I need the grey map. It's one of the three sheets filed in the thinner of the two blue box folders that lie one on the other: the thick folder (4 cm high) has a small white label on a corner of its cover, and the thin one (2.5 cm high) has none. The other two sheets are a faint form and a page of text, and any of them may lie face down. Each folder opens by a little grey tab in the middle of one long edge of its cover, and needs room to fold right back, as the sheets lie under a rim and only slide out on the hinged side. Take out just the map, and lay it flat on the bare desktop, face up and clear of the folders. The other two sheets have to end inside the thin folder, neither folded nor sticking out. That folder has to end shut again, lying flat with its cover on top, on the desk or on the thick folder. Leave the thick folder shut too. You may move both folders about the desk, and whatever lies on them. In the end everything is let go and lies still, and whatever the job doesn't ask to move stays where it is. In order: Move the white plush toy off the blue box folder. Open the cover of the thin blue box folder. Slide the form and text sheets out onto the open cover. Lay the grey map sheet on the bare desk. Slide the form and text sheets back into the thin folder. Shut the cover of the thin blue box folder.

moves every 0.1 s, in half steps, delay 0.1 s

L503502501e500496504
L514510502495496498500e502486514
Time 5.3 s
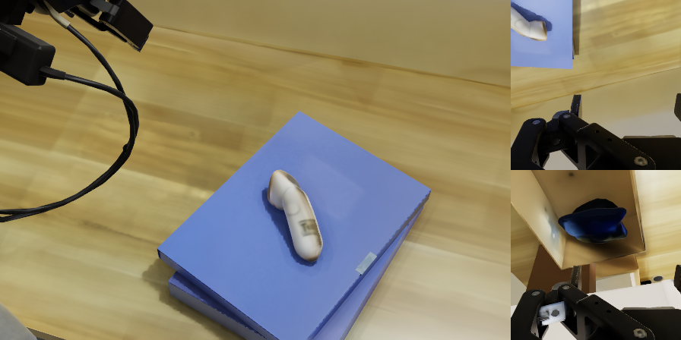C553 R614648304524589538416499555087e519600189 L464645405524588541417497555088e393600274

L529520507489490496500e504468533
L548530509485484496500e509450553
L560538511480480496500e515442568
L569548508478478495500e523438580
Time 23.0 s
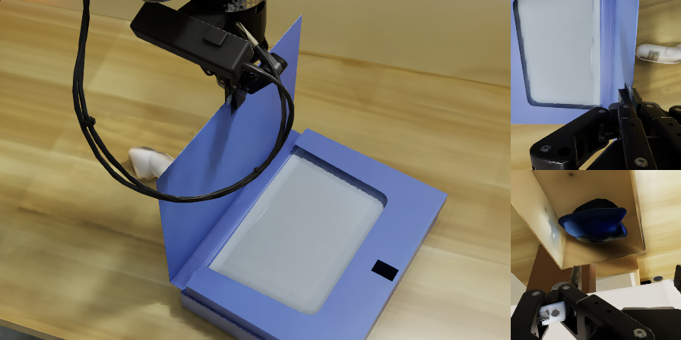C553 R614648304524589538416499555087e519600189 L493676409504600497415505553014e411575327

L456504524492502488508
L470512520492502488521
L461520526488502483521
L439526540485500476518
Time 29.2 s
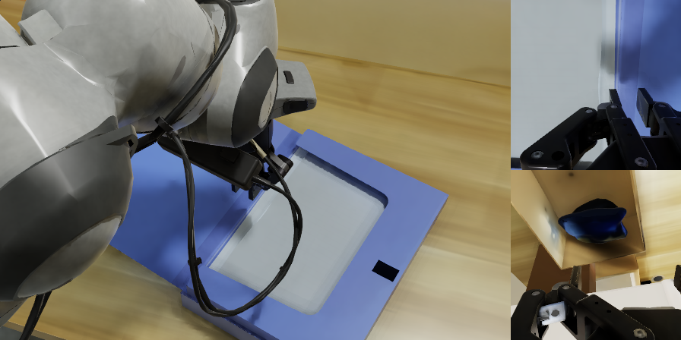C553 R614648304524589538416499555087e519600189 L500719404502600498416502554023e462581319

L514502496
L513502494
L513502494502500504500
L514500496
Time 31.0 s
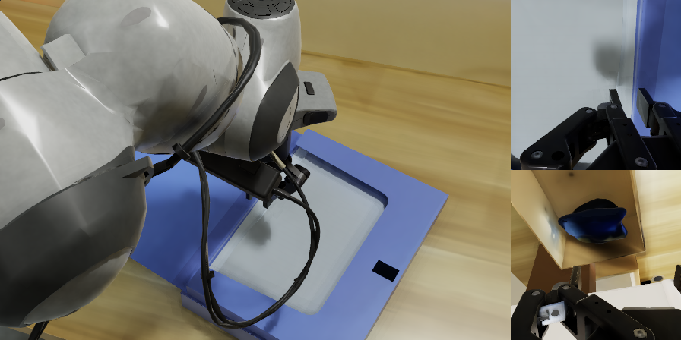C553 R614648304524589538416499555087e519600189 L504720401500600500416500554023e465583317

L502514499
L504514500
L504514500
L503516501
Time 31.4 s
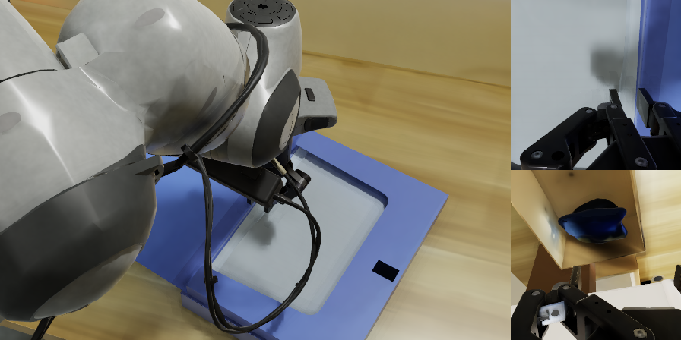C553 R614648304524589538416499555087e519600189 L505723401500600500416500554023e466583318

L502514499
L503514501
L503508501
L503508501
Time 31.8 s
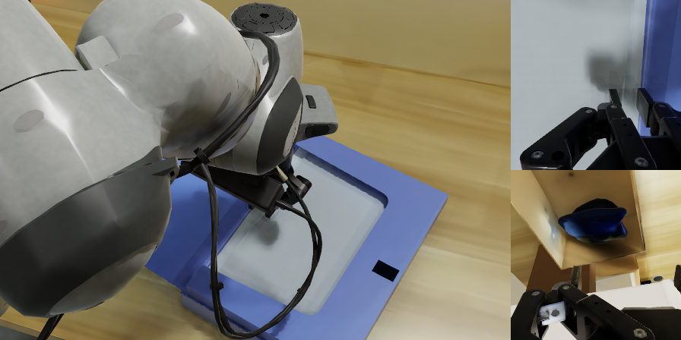C553 R614648304524589538416499555087e519600189 L505726401500600500416500554023e468585320

L502510499
L500516500
L498514501
L503512501
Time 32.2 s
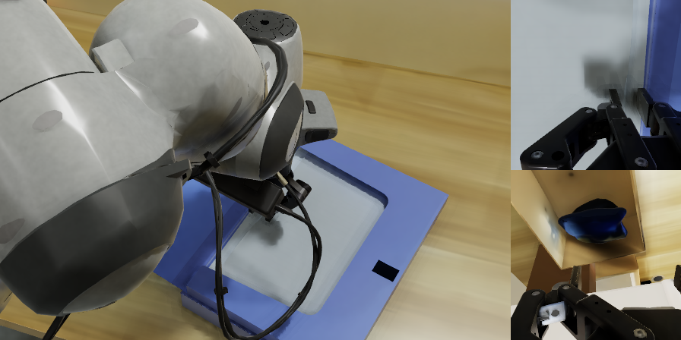C553 R614648304524589538416499555087e519600189 L505728401500600500416500554023e470586320

L503512501
L503516501
L500500500
L500500500
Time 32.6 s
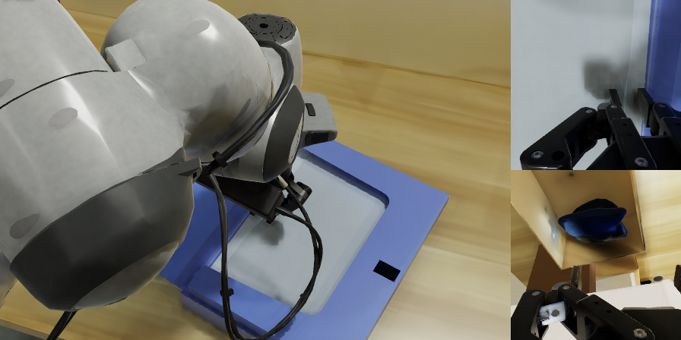C553 R614648304524589538416499555087e519600189 L506730401500600499416501554023e471586321

L499498498
hold
L498500496500500500477
L498500496500500500477
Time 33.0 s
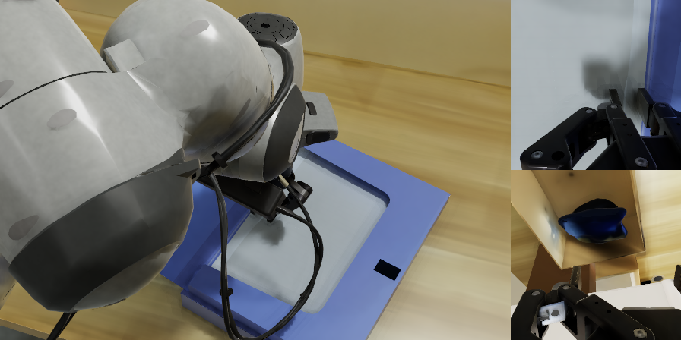C553 R614648304524589538416499555087e519600189 L506729401500600500416500554021e471586321

L474488511500500500480
L447476528498500501490
L443472530498500501491
L451480528497500499491
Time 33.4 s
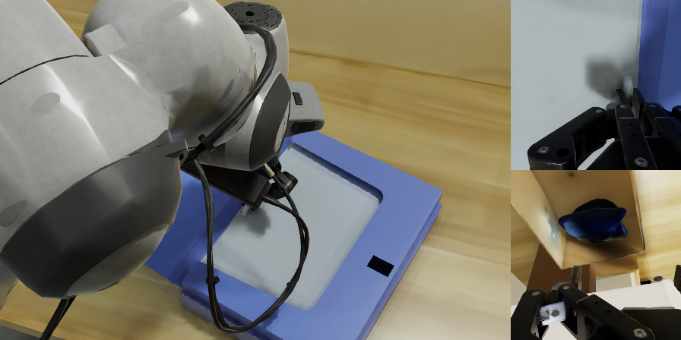C553 R614648304524589538416499555087e519600189 L500727405500600500416500554009e468585323

L450490529500500500491
L442496532
L439492536
L443492534
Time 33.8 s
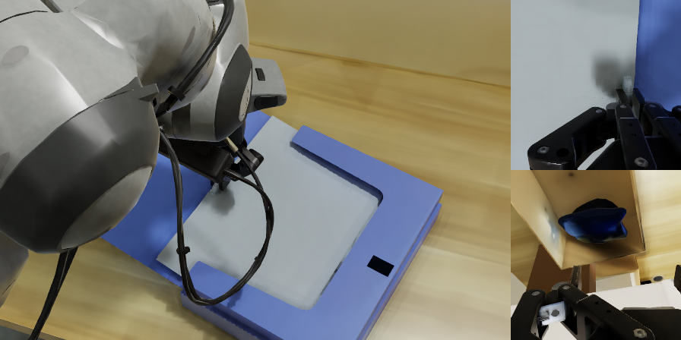C553 R614648304524589538416499555087e519600189 L489724412500600499416501554009e464582327

L443492534
L445494533
L443492534
L444492536
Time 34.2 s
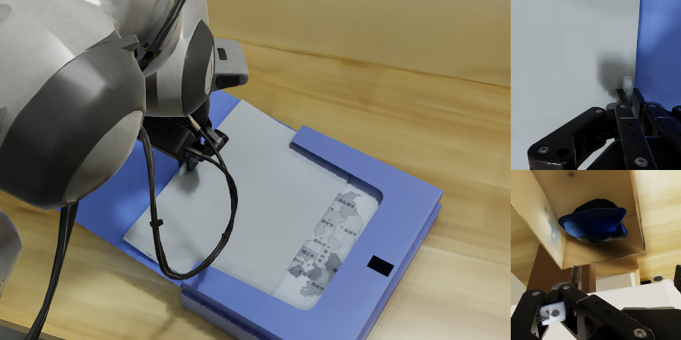C553 R614648304524589538416499555087e519600189 L475723420500600499416500554009e460581333

L444492536
L444492536
L447494533
L448494534
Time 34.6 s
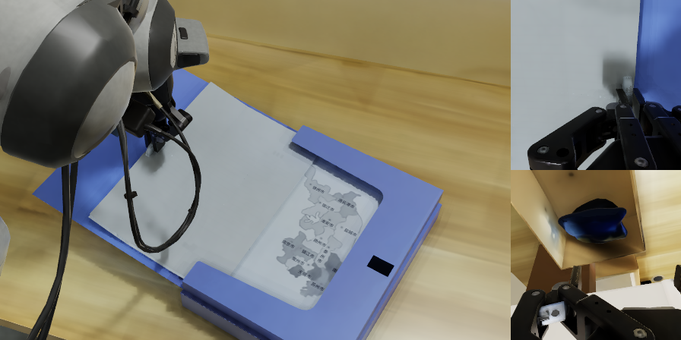C553 R614648304524589538416499555087e519600189 L465722427500600499416500554009e458581338

L448494534
L449492532
L469496518
L478500514
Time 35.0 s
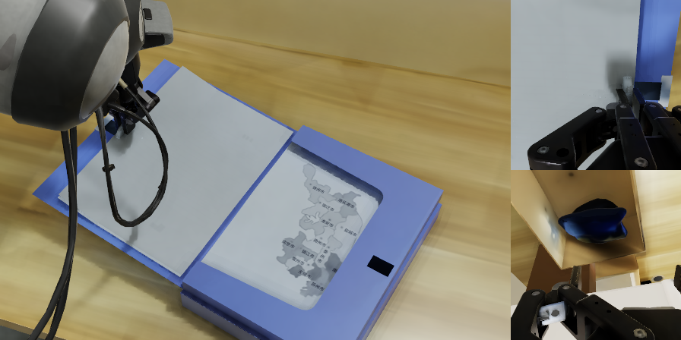C553 R614648304524589538416499555087e519600189 L454720434501600499416501554009e456581343

L479502516
L471500519
L480500513
L486502508
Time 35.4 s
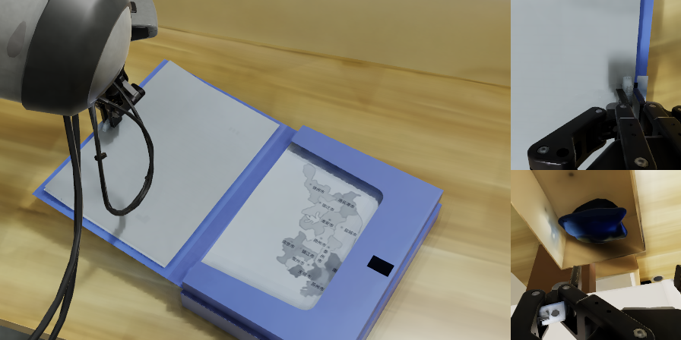C553 R614648304524589538416499555087e519600189 L449720437500600499416501554009e456582346

L488502508
L488500508
L489500509
L488500508
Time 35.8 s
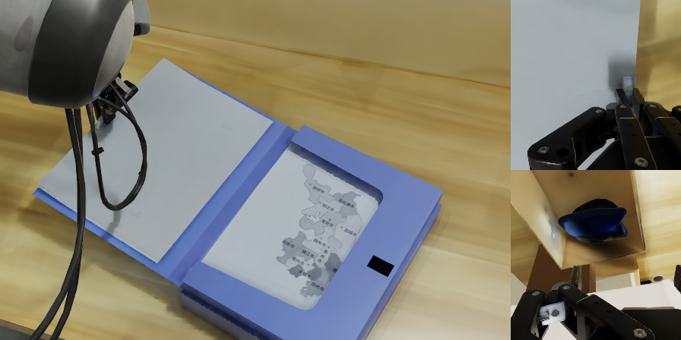C553 R614648304524589538416499555087e519600189 L446721439500600499416501554009e456582347

L490500507
L497500503
hold
hold
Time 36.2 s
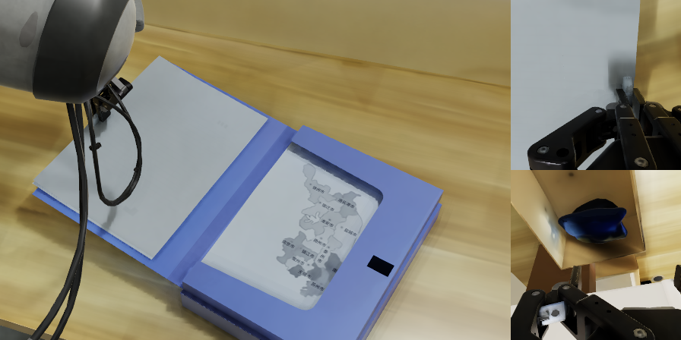C553 R614648304524589538416499555087e519600189 L445721440500600499416501554009e456583348

hold
hold
hold
L500498500500500500514
hold
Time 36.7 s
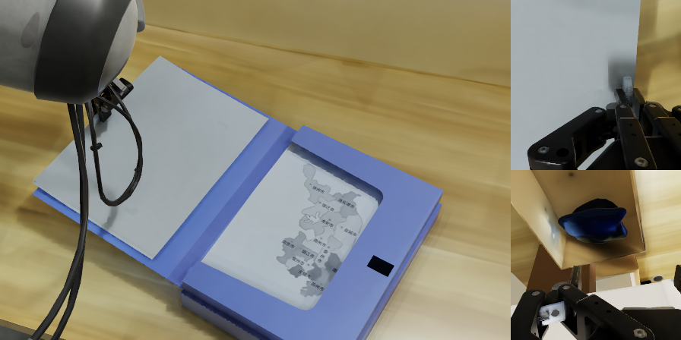C553 R614648304524589538416499555087e519600189 L445721440500600499416501554009e456583348

hold
L499500498500500500494
L499500498500500500489
L499500498500500500492
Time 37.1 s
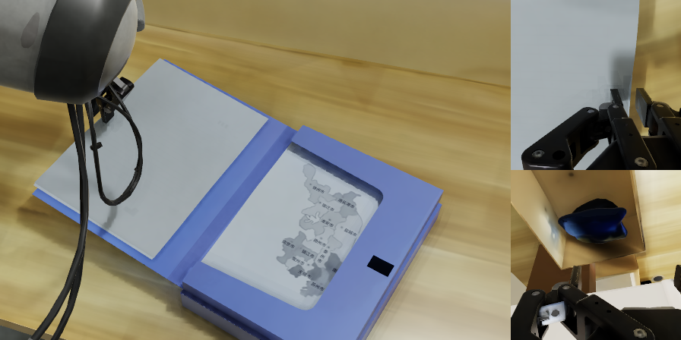C553 R614648304524589538416499555087e519600189 L445721440500600499416501554016e456583348

hold
hold
hold
hold
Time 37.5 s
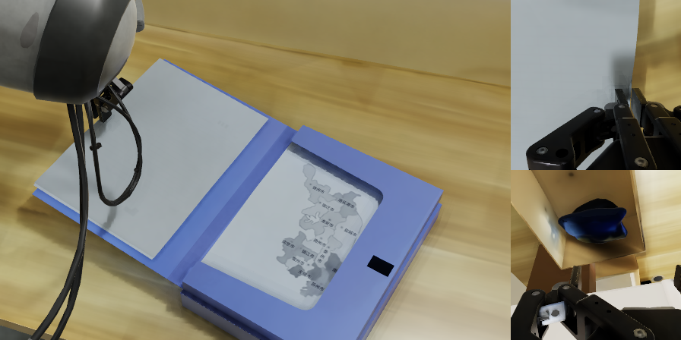C553 R614648304524589538416499555087e519600189 L445721440500600499416501554011e456583348

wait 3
L500498500500500500510
L500494500500500500510
L524472485500500500508
L548452470
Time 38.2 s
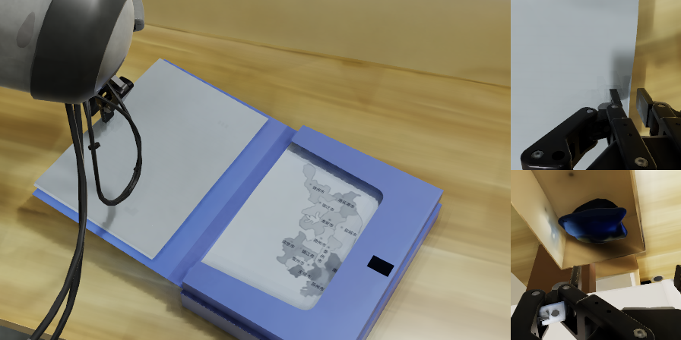C553 R614648304524589538416499555087e519600189 L446719440500600499416500554022e454581346

L564468458
L556496459
L555510462
L541504475
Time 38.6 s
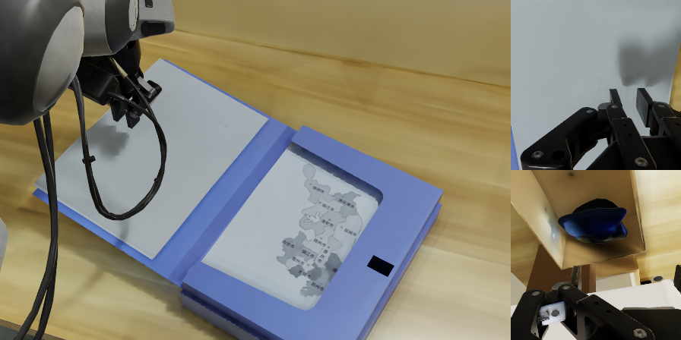C553 R614648304524589538416499555087e519600189 L457715432501600499416501554022e450578339

L538502477
L542504472
L563506461
L543504474
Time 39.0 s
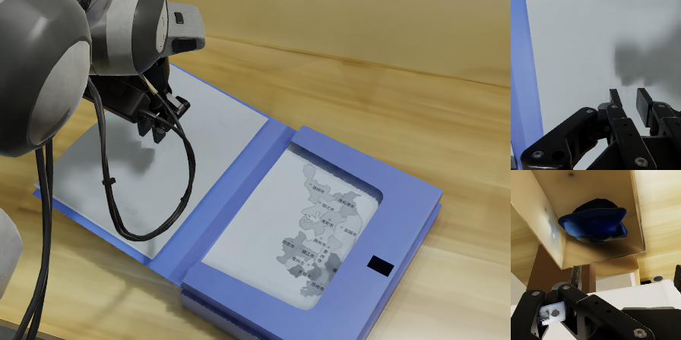C553 R614648304524589538416499555087e519600189 L469717424501600499416501554022e452578335

L536502477
L545504473
L563506461
L543504474
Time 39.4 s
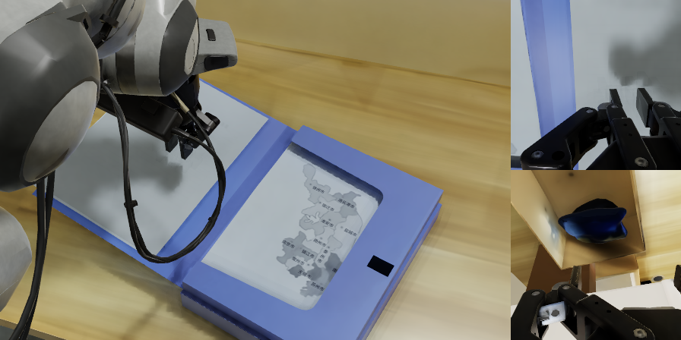C553 R614648304524589538416499555087e519600189 L477718419501600499416501554022e454578331

L539504478
L547504472
L562506463
L544504476
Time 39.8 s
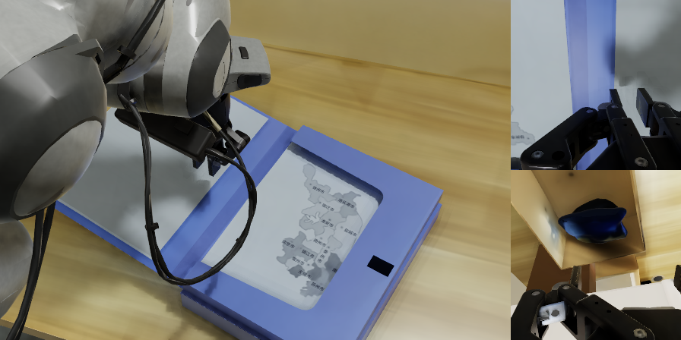C553 R614648304524589538416499555087e519600189 L489719411501600499416501554022e457579327

L530504484
L531502486
L534502483
L527502486
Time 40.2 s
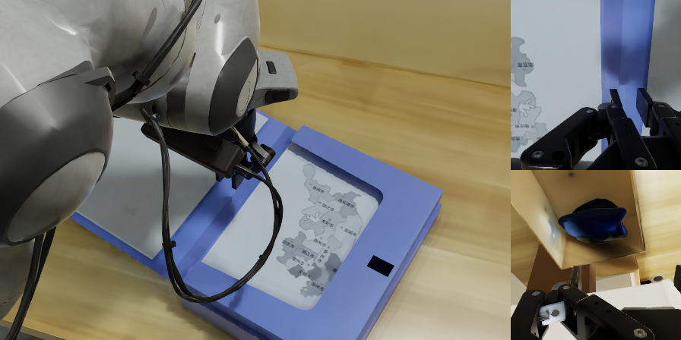C553 R614648304524589538416499555087e519600189 L495720408500600499416501554022e458579326

L518502492
L516500493
L515500493
L513500494
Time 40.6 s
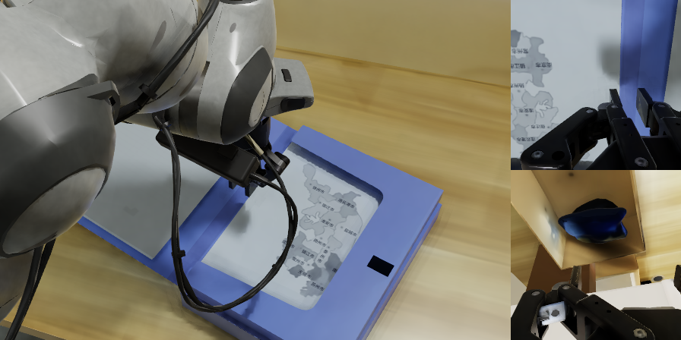C553 R614648304524589538416499555087e519600189 L498720406501600499416501554022e459580324

L513502494
L514502496
L510500498
L505500502
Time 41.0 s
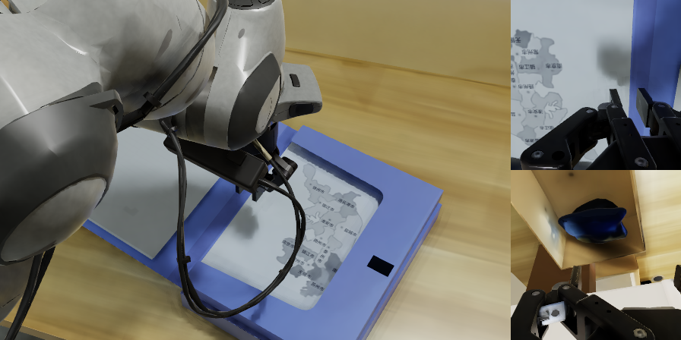C553 R614648304524589538416499555087e519600189 L501720404501600499416501554022e460580324

L501500502
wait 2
L499504503
L497510503
L495514504
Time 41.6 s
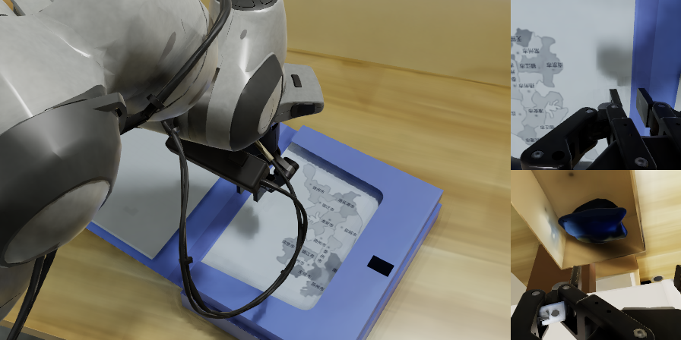C553 R614648304524589538416499555087e519600189 L501721404500600499416501554022e460580324

L495516504
L495516504
L497516503
L497514503
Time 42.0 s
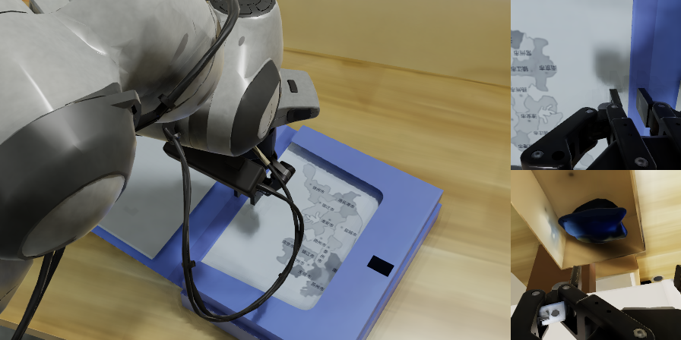C553 R614648304524589538416499555087e519600189 L500724405500600499416501554022e462581326

L498514505
L496514506
L500514504
L501514502
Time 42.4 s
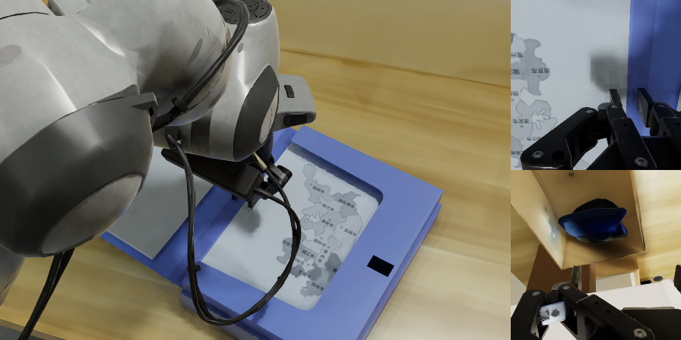C553 R614648304524589538416499555087e519600189 L499727405500600499416501554022e464582327

L503514501
L501514502
L501514502
L502516504
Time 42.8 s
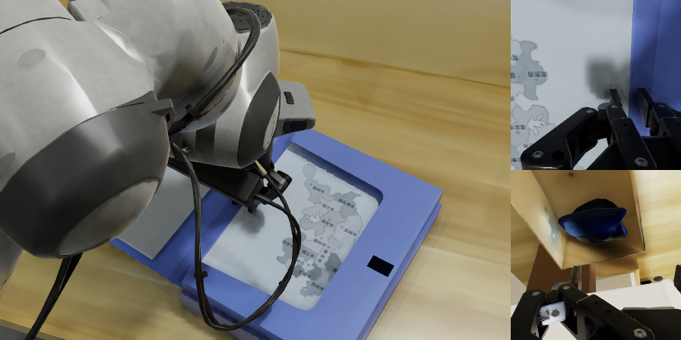C553 R614648304524589538416499555087e519600189 L499729405500600499416501554022e467584327

L500500500
L500500500
L498500496
L498502496
